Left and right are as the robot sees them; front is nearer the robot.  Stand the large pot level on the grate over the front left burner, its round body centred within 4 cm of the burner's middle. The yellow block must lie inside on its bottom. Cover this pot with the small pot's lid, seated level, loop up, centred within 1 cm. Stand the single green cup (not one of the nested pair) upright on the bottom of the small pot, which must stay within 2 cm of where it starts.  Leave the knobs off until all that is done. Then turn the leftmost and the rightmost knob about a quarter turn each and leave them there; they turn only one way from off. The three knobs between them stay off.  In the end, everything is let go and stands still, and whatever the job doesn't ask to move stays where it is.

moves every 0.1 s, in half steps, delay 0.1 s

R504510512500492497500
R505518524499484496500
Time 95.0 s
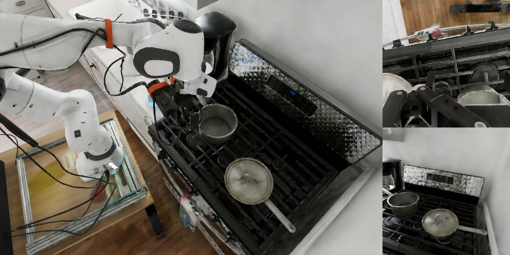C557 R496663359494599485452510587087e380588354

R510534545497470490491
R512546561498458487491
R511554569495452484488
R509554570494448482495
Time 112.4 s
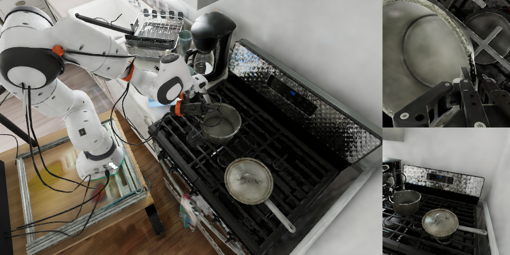C557 R514710400535593491410536524009e406584363

R424488518498556497490
R429494515498554497490
R444498509498542497490
R456508505496534498490
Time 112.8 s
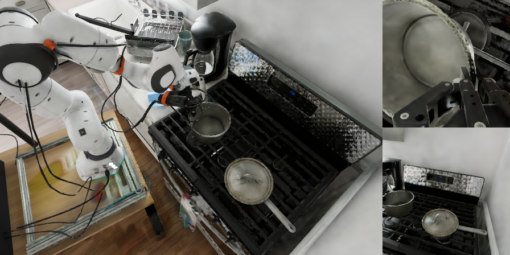C557 R505709404532593483417536544009e400584364

R466516500496528498490
R472520499494524499490
R476520498496520501490
R484520495496514501490
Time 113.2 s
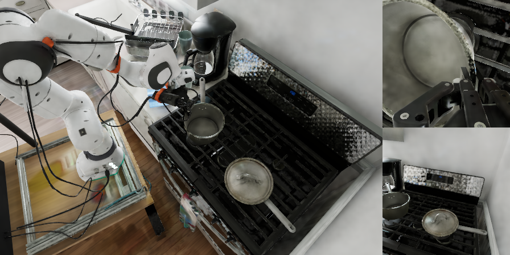C557 R500710406530593480424536554009e399584364

R490522493493510500490
R494520492493508500490
R498522494493506500490
R500522493494504499490
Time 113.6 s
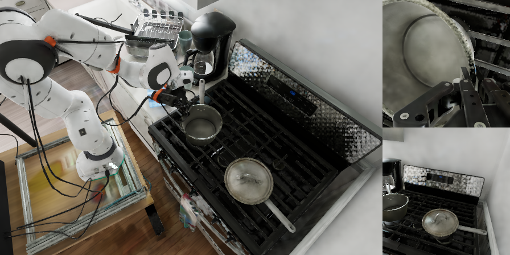C557 R498712407529593479426535558009e399584365

R502520493494504499490
R504516495493502498490
R505512494495502496530
R506508495495502496530
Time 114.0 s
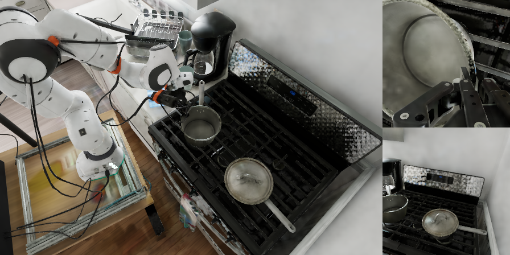C557 R497714406527594478426535558010e401584366

R505508494495502496530
R500514490494504499520
R493522488494504502511
R492524489495502504500
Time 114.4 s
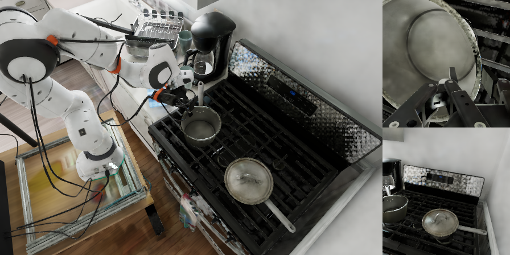C557 R499712407530593478427537558038e400584366

R490522490
R492516493
R495508496
hold
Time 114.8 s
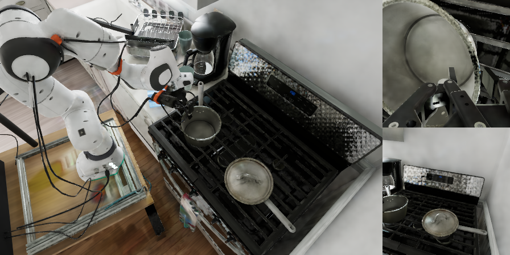C557 R498715406529593476428537558040e402584367

hold
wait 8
R492472506
R484448512
R468420541503504500500
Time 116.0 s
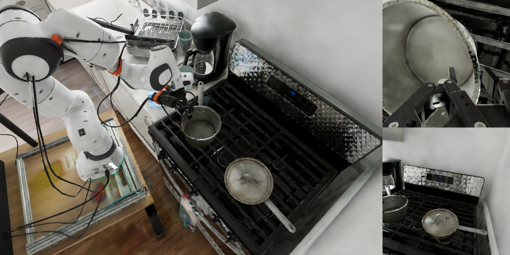C557 R498715406529593476428537558040e402584367

R455398570506508501500
R456418592510512503500
R460448601511514505500
R469480603512518506500
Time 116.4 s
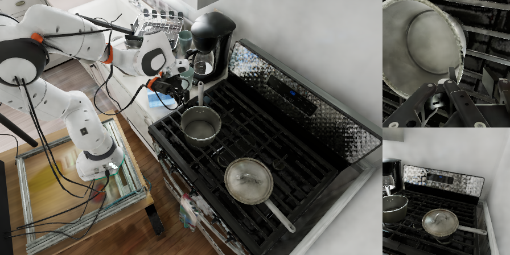C557 R494703413529593476430538561040e393585363

R479502580509516508500
R483512585509518508500
R483516592510520510500
R481516606512524509500
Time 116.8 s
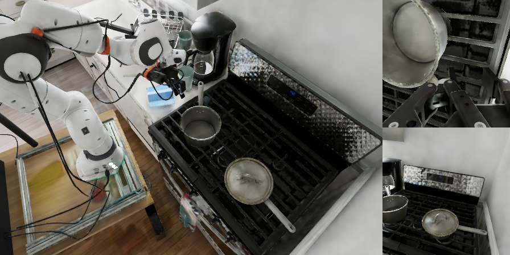C557 R489699426528594480436534568040e394585364

R485514591509520508500
R484516593509520508506
R484516596510520510506
R481516606511522512500
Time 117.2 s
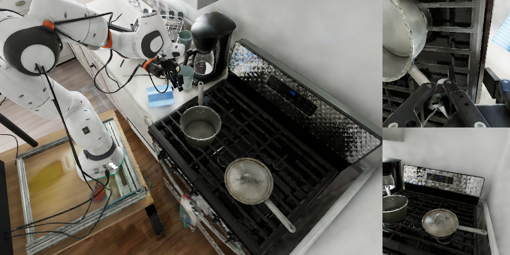C557 R487699436527595482441531575041e398584368

R482514590508518511500
R482516593508520511500
R482516597510522510500
R479516607510522510500
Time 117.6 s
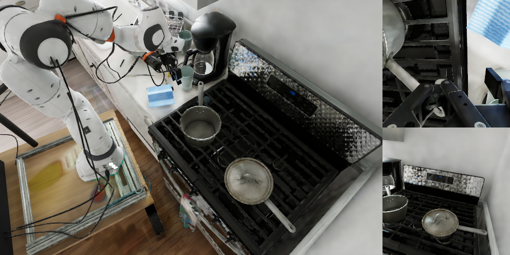C557 R485700448524596485447526581046e403584373

R482516590507518510500
R482518593507520510500
R481518596510522510500
R478518605510524510500
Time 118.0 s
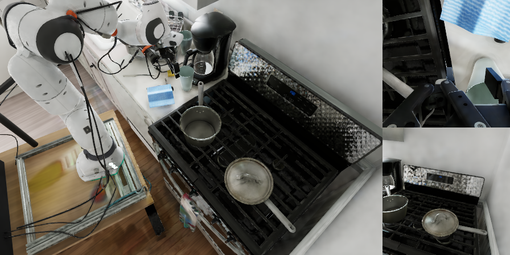C557 R483700462522597488455521587046e409585379

R482518590508518511500
R482524593508520511505
R481530596508522511505
R478534605511524512500
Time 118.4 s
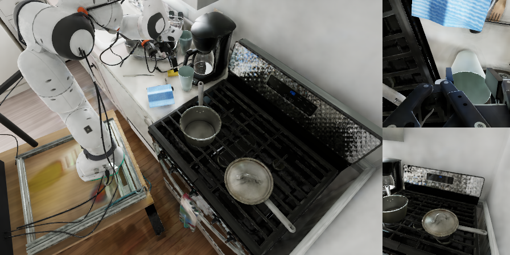C557 R481700472521597491462516591047e413586383

R481532589508520511500
R481542589510520510500
R482550590510522510500
R484558596512524509500
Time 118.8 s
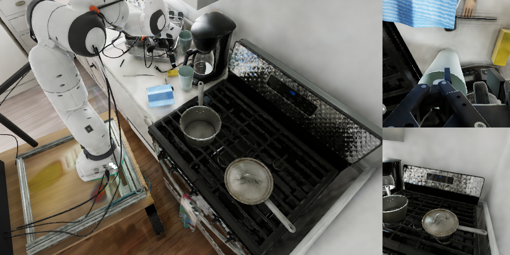C557 R478703484518598494471511595051e418589389

R487554587510520507500
R492558578509516506500
R497558567508514504500
R501556559508512504500
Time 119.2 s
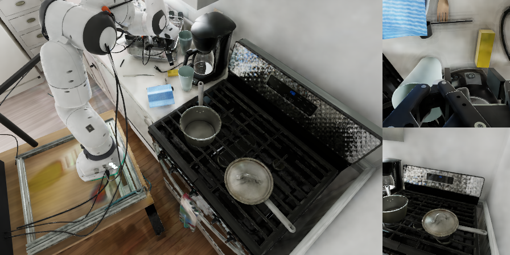C557 R475708494515599497481506598051e424592396

R501552552507512502500
R503546545507510502500
R502542540506508501500
R500500500500500500500
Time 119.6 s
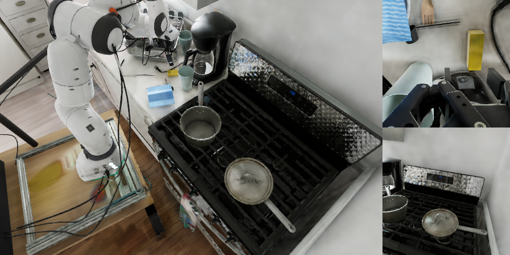C557 R474712499514599499485503599051e426594399

R500500500
hold
hold
R499506496
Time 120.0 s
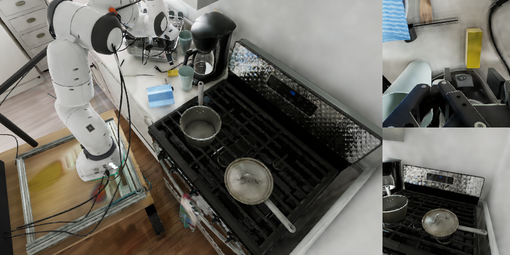C557 R474712499515599500486502599051e426594399

R499508496
R499508496
R499508496
R499508498
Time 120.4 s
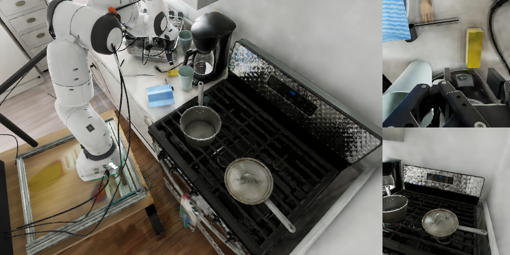C557 R474711499515599499486503599051e426594399

R499508498
R500506500
R500506500
hold
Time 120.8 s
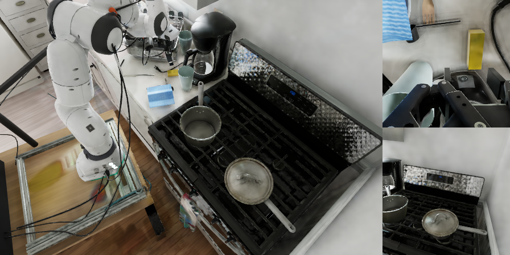C557 R474712498514599499485503599051e426594399

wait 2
R500498503
R500498503
R492504503505498494500
R488510504505494486500
R484522512507492482500
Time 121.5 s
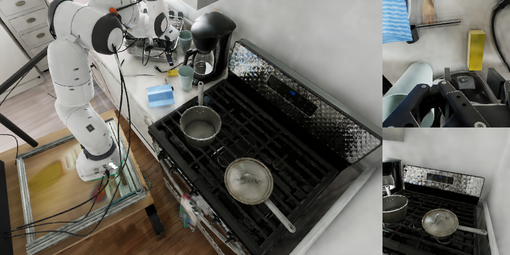C557 R474713499514599499484503599051e426594399

R482528516506494481500
R477530519507496482500
R477530522507496485500
R476528525506496488500
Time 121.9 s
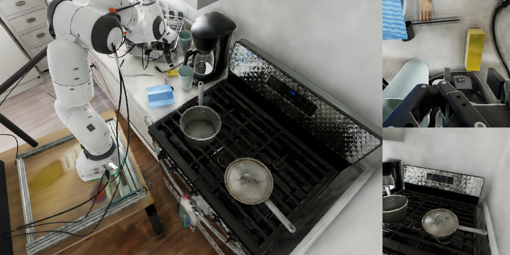C557 R474716499521598502481502598051e426595400

R479526525505498489500
R488522521505500489500
R494518519506500491500
R497516520506500491500
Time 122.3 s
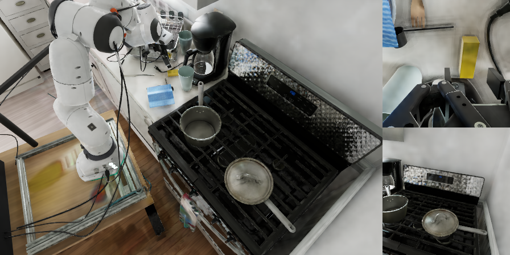C557 R470719502524597503479502598051e426595402

R497512517506500491500
R498508514504500492500
R499504513505500494500
R500502510504502495500
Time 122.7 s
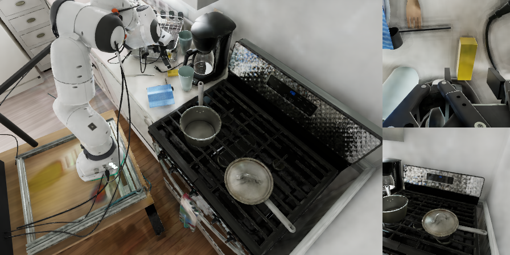C557 R470721503525597504478502598051e426596403

R502502509504502495500
R500502510504502495500
R499502508
R499502506
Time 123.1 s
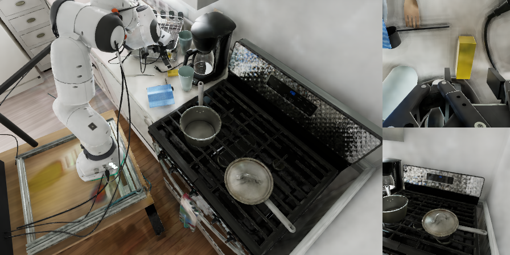C557 R470721504527596505479501598051e426596403

hold
hold
hold
hold
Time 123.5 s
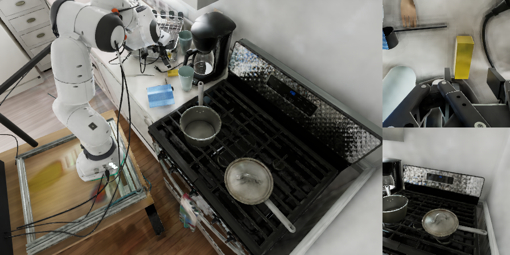C557 R470721504528596505479501598051e426597404

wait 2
R504510502
R507520502
R513540508502502499500
R518554511
R522564513
R522566516502504499500
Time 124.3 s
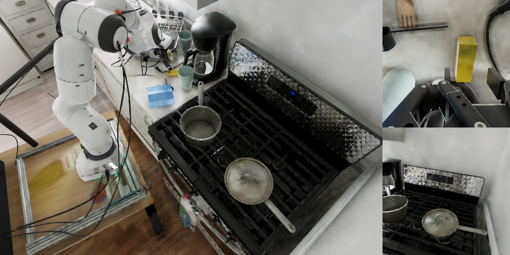C557 R472725504528596506479500598051e427598405

R519548519
R517540520
R516532518
R515528517
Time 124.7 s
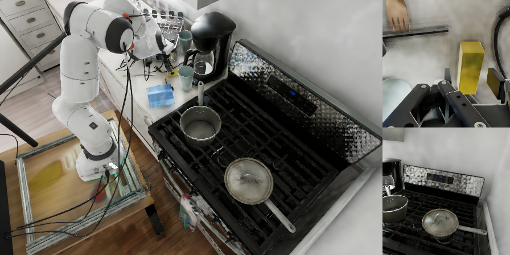C557 R474734504529596506481500598051e431602410

R514526512500500500494
R512522513500500500494
R511520512
R509514513
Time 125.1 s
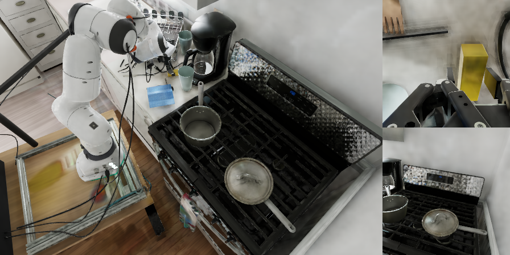C557 R475738505528596505481500598045e433605412

R508512511
R510512510
R507508510502500499491
R506504508502500499491
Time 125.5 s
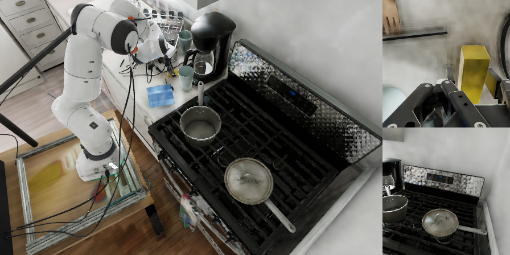C557 R476740505528596505480500598044e433606413

R504500505500500500460
R502498503500502500464
R502498503500502500467
R502498503500502500472
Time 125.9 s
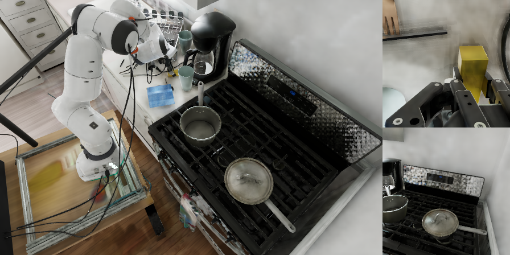C557 R476741505528596506480500598028e434606414

R502498503500500500472
R502498503500500500472
R502498503
R502498503
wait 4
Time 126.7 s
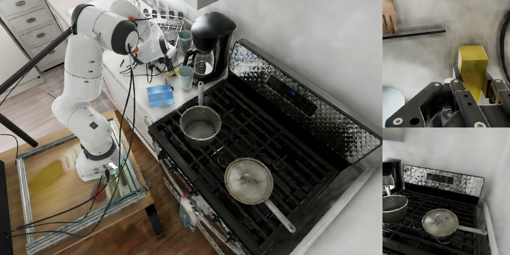C557 R476741506529596506481499598028e433606413

hold
R493476498
R485450496
R470406483
R457368465
R445344436497500502490
R455380432
